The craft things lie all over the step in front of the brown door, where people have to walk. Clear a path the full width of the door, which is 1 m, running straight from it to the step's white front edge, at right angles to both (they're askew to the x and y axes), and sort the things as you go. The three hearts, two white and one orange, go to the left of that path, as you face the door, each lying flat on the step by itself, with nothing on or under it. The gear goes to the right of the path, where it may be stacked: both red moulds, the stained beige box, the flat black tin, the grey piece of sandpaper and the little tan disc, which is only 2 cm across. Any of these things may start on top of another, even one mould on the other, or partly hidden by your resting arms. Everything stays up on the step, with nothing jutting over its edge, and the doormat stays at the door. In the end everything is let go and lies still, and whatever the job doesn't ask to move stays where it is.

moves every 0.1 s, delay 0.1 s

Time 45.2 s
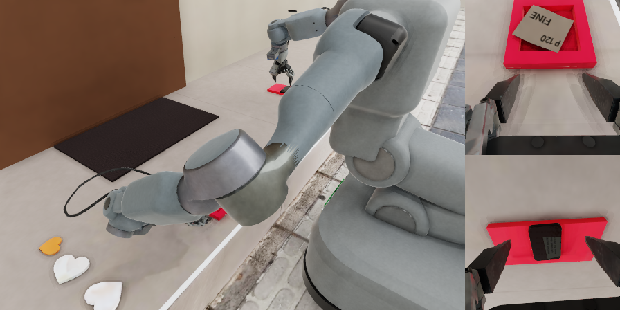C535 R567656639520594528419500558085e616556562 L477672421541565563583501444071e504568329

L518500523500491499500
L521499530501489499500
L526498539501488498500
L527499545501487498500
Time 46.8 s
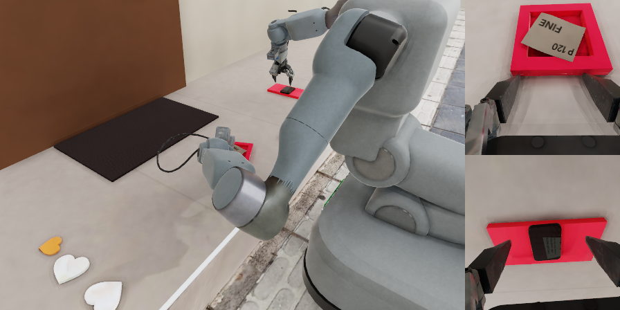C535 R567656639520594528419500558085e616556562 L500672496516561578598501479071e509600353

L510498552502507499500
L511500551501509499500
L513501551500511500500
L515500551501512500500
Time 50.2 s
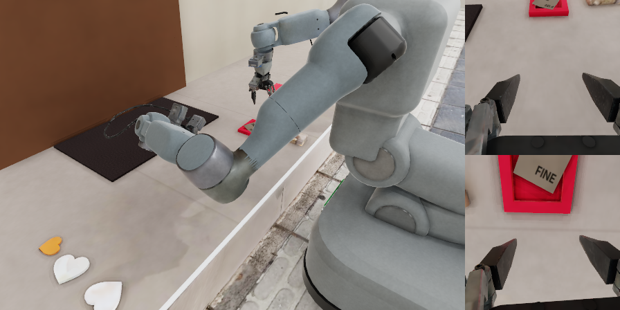C535 R530653559504600505414501552073e614555562 L481653489547557567582500443071e493591363

R473497445496497503500
R479498457497498502500e478496498
R487499475e484492499
R494499489
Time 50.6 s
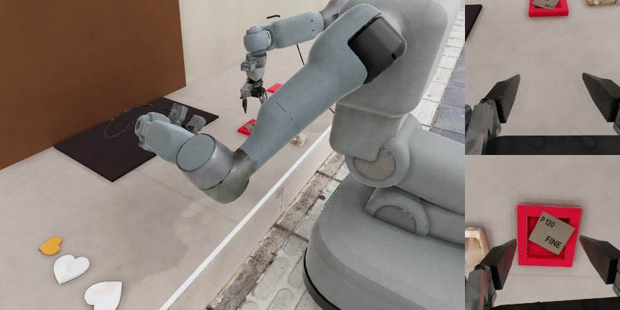C535 R521652540500600500413500549073e607556561 L481653489547557567582500443071e493591363

R499500497
hold
hold
hold
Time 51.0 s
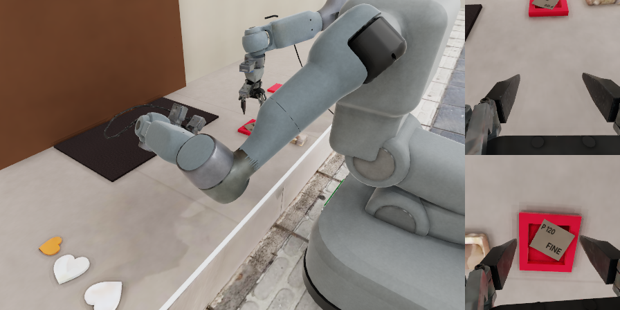C535 R520652539500600500413500549073e605555561 L481653489547557567582500443071e493591364

hold
R499504499
R498507497
R495518491
R492527486
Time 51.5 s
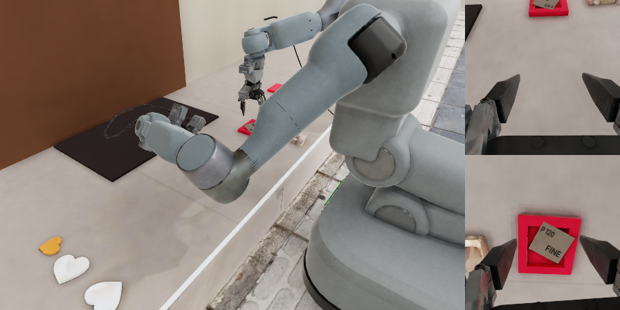C535 R519655538499600500413500549073e601554560 L481653489547557567582500443071e493591364

R492538483502500498500e456467493
R492544487503501498500e454477490
R501534507505499498500
R506526511
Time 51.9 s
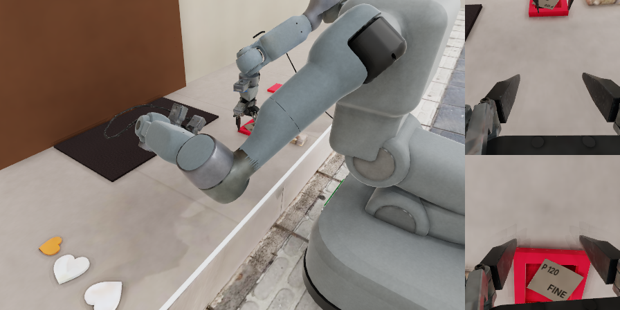C535 R516670531501600501413500549073e590550558 L481653489547557567582500443071e493591364

R509513517502500499500
R512505522504499498500
R518500534506498497500e503485503
R523500543507498496500e504482503
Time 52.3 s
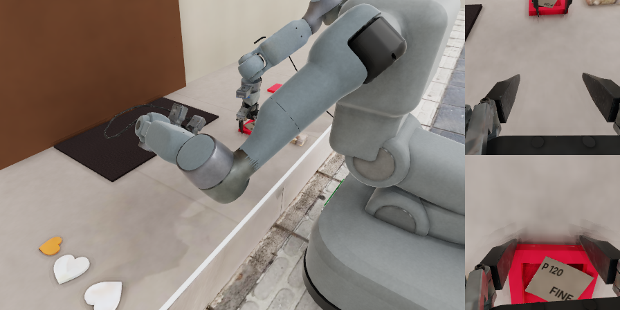C535 R520673539503600506412500547073e591549558 L481653489547557567582500443071e493591364

R526500550509499495500
R526500551509499495500
R526500550507500496500
R526499551507501497500
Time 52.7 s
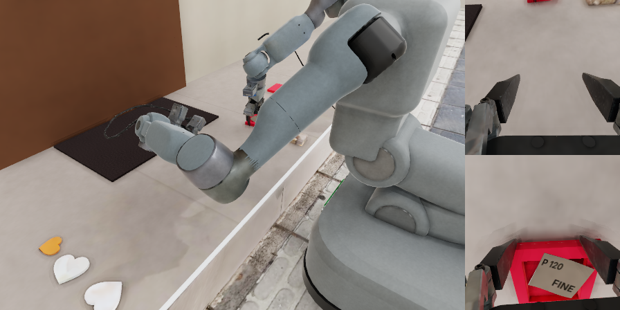C535 R530673559509598517411500545073e594544559 L481653489547557567582500443071e493591364

R527499552507501497500
R527500550506501496500
R527500551505503497500
R527499551505504497500
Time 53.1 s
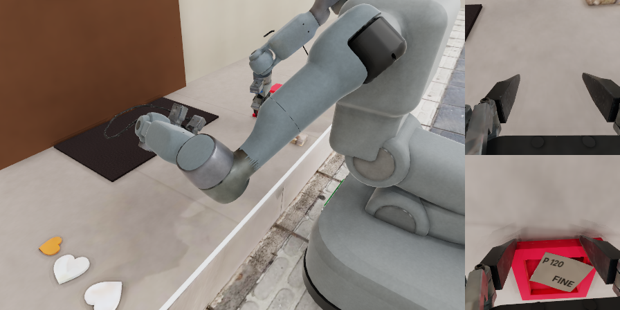C535 R540673579513596525411500546073e599542561 L481653489547557567582500443071e493591364

R529499551505504498500
R529500550504504498500
R527500544503505498500
R523499538502505499500
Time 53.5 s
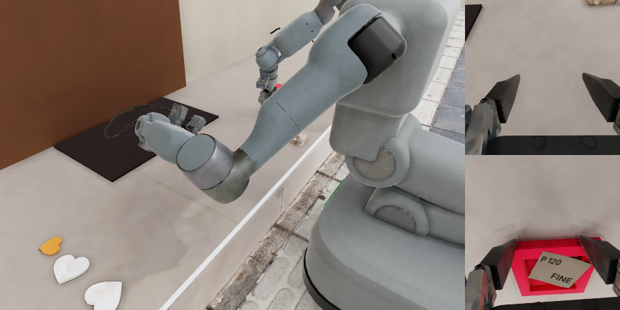C535 R550673598517594529414500552073e603542562 L481653489547557567582500443071e493591364

R515500523501503499500
R511500514
R500484498
R495467490
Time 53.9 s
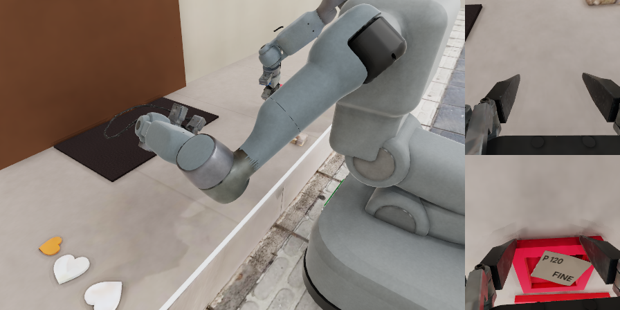C535 R555671603519594529416501554073e606540562 L481653489547557567582500443071e493591364

R490457489
R492456491
R497473497e511489501
R499491500e507499501
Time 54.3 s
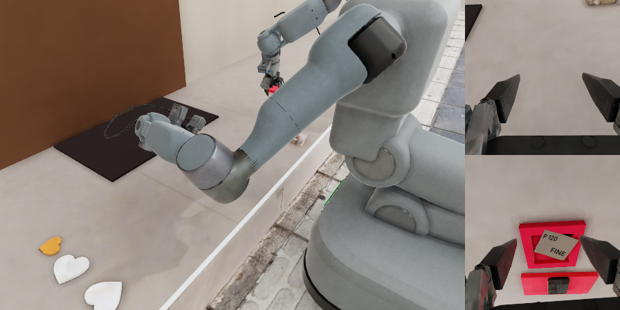C535 R551655600519594530415500553073e609533563 L481653489547557567582500443071e493591364

R501501499
hold
hold
hold
R503500489496504503521
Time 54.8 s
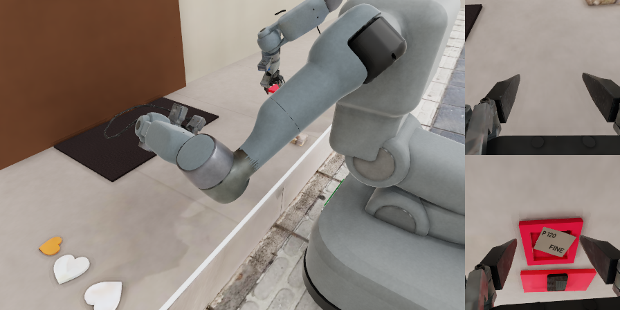C535 R551655599519594529416500554073e612533563 L481653489547557567582500443071e493591364

R505500478493508505521
R508499463487516511515
R507498452482523517500
R509499453483527519500
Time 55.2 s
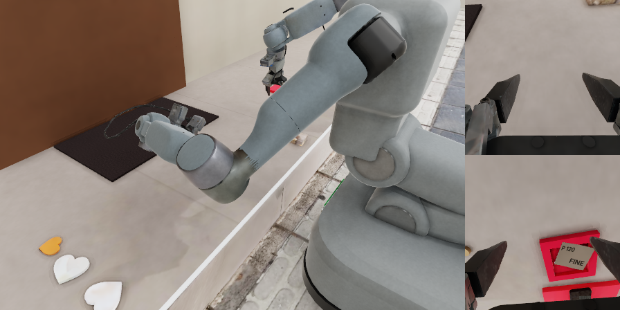C535 R555655585508599508431500572093e625535563 L481653489547557567582500443071e493591364

R508499453485528519500
R508499457489526517500
R508499462493524514500
R506499464495521512500
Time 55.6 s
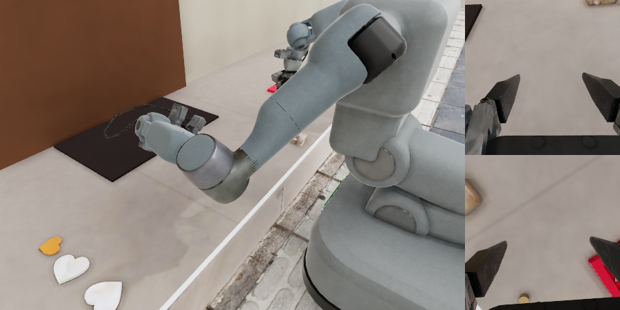C535 R558655569482598493466500594093e649539559 L481653489547557567582500443071e493591364

R506499467497519510500
R508500469498519507500
R508500468499519506500
R508499468500518506500
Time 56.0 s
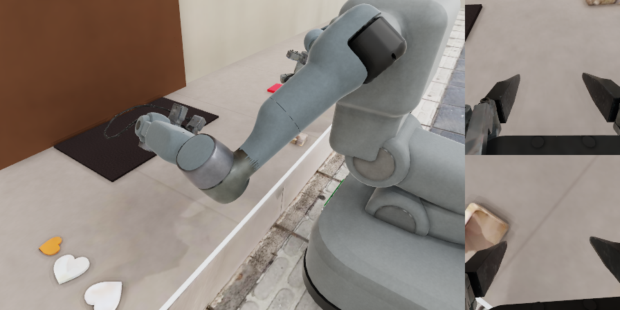C535 R560655558468595499496500600093e662539554 L481653489547557567582500443071e493591364

R507499466499518505500
R507500466499518503500
R507500466500517503500
R509501463500518502500
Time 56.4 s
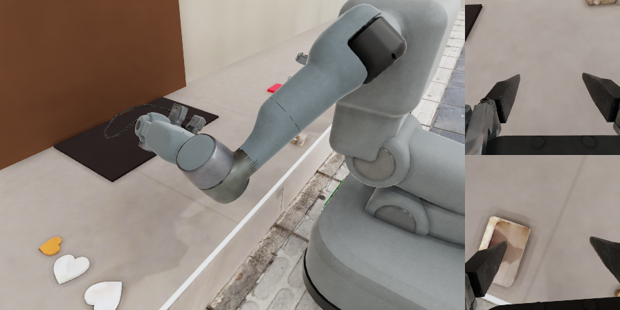C535 R562654547463592510524499597093e667540551 L481653489547557567582500443071e493591364

R510501460499518501500
R509500459499516501500
R509501459499515500500
R508501467498510499500
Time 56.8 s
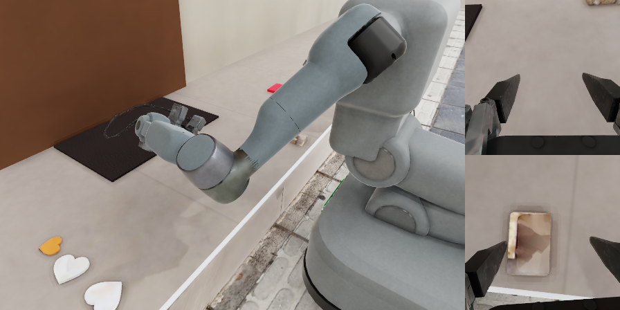C535 R566654533466592520550500586093e664541552 L481653489547557567582500443071e493591364

R505501475498505499500
R503501489
R502501494
hold
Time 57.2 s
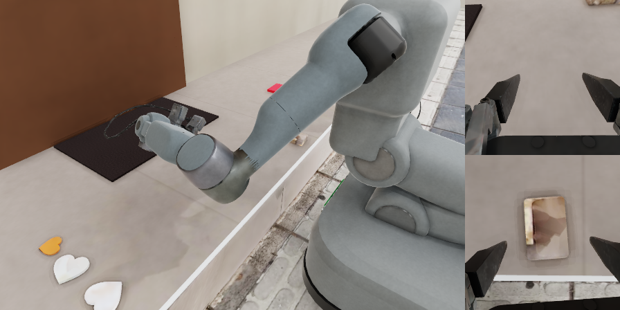C535 R567654527467592520554501584093e658542556 L481653489547557567582500443071e493591364

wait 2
R498513501
R495526503500499500500
R493538506
R494543507501499499500
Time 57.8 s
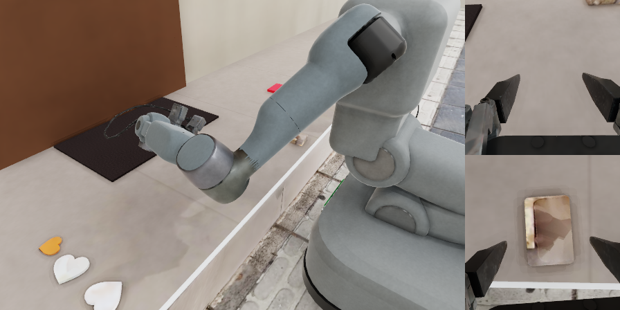C535 R564663528466592520553502585093e652544558 L481653489547557567582500443071e493591364

R497532506
R500520504e492510502
R499509502e500506499
R498503501
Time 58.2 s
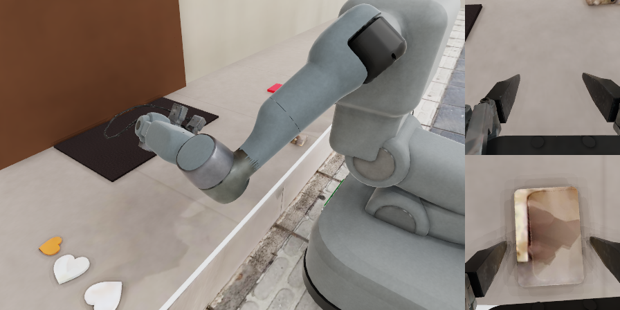C535 R564672529467592520553500585093e644547560 L481653489547557567582500443071e493591364

R498500500
hold
hold
R498499500
R498499500
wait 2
R499500500500499501460
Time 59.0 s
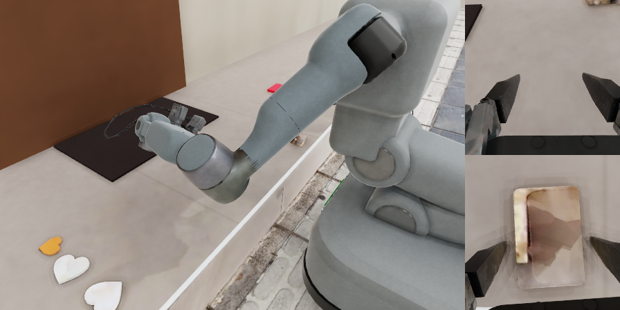C535 R564672529467592520553500585093e644548560 L481653489547557567582500443071e493591364

R499500500500499501460
R502501501499500499470
R502501500499501499484
R502501501500501500484
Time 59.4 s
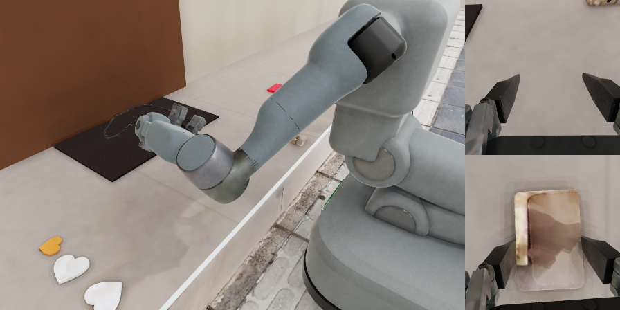C535 R563672529466592519552501585070e645548560 L481653489547557567582500443071e493591364

R502501501500500500484
R503491501
R503480503
R508470519500499500490
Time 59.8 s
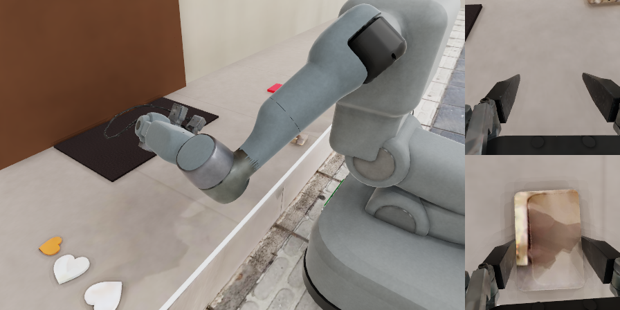C535 R564669530467592519552501586070e652546557 L481653489547557567582500443071e493591364

R514464537500497501490
R519474555501497501490
R522485561501496501490
R525494565502497501490
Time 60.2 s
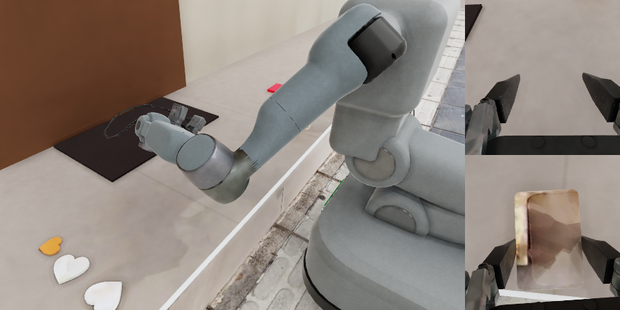C535 R572659547465593515544501590070e672541547 L481653489547557567582500443071e493591364

R526497564501497501490
R526499562501496500490
R526499564501496500490e507494493
R527500563501496500490e501493499
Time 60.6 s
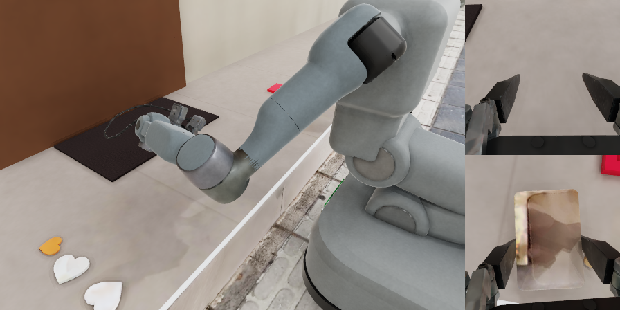C535 R581658570463592512536502593070e681540540 L481653489547557567582500443071e493591364

R530503565501496499490
R529512562501497500490
R526519560501497500490
R521527539
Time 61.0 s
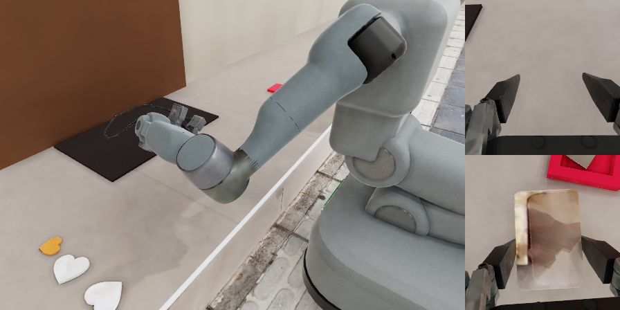C535 R590662594461592510528502596070e678539542 L481653489547557567582500443071e493591364

R515531523
R508524506
R506516502
R502507501
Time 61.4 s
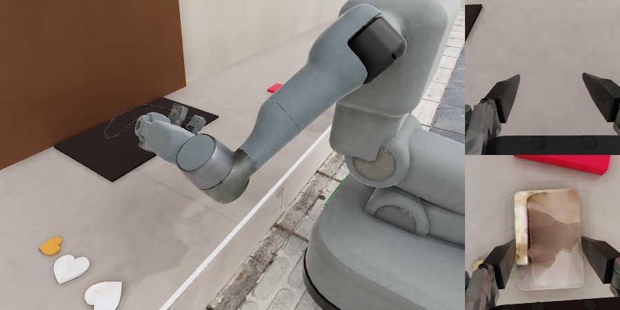C535 R593671599463592510529501596070e673541547 L481653489547557567582500443071e493591364

R501503500
hold
hold
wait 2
R501500501500499500524
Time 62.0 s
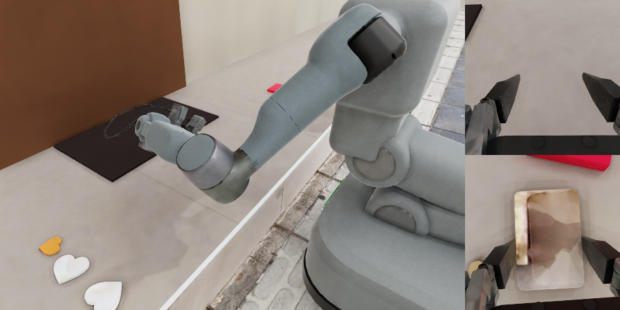C535 R593672599463592510529501596070e672541548 L481653489547557567582500443071e493591364

R501500501500499500524
R500500500500500500519
R500500499500500500506
hold
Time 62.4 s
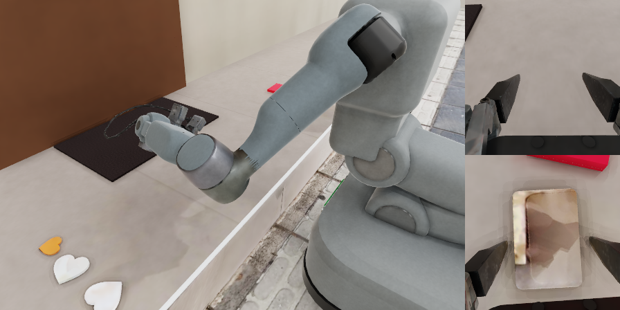C535 R594672600463592510529501596092e672541547 L481653489547557567582500443071e493591364

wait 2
R500488499
R500476499
R496462502
R495456501
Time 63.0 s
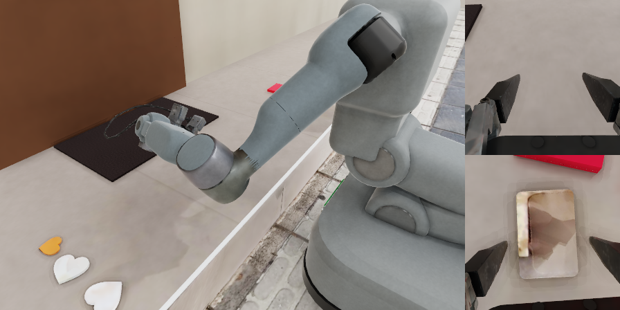C535 R595664599464593510529501596092e676540545 L481653489547557567582500443071e493591364

R495471502
R495489501
R498498499
hold
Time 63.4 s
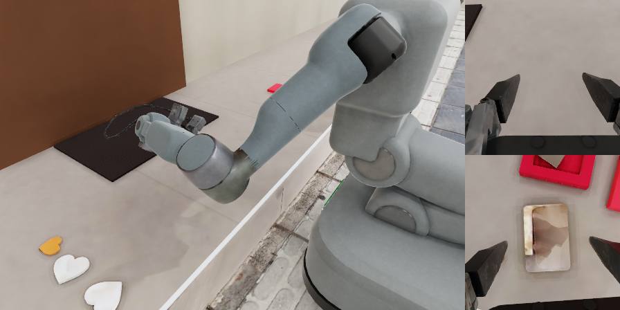C535 R594657599463592510528501596092e680539541 L481653489547557567582500443071e493591364

R500498501
R500498501
hold
hold
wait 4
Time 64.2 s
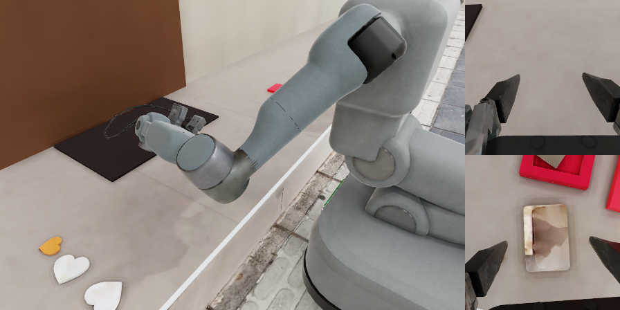C535 R594657599463592510528501596092e680539541 L481653489547557567582500443071e493591364

hold
hold
hold
hold
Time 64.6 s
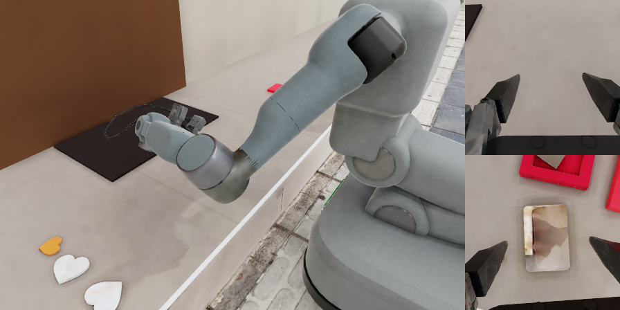C535 R594657599463592510528501596092e680539541 L481653489547557567582500443071e493591364

hold
hold
hold
hold
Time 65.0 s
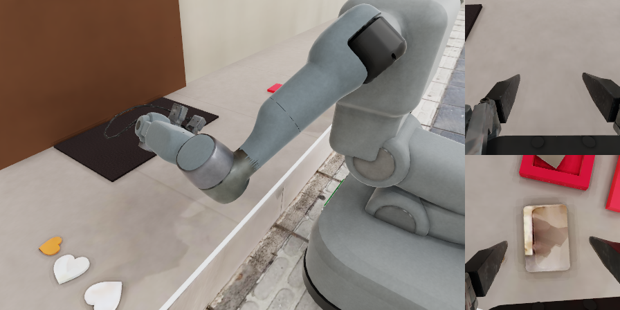C535 R594657599463592510528501596092e680539541 L481653489547557567582500443071e493591364

hold
hold
hold
hold
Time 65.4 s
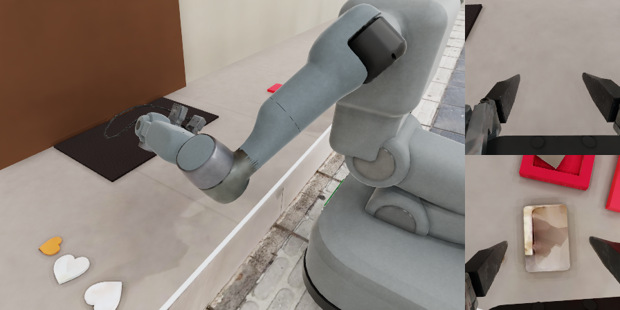C535 R594657599463592510528501596092e680539541 L481653489547557567582500443071e493591364

done
